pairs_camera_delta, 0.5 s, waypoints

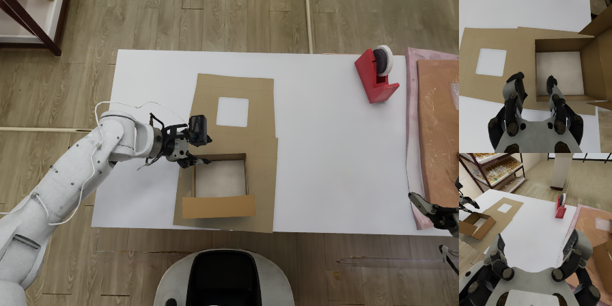R 430 58 619, -35 -79 50, 93 -33 12, 120. L -66 -3 815, 76 14 63, 6 96 -28, 43. Camera 881, 0 -28 -96

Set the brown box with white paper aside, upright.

L: position x=+7 y=+4 z=+17 rotation rx=+0.0 ry=+0.1 rz=+0.5 grip=+1
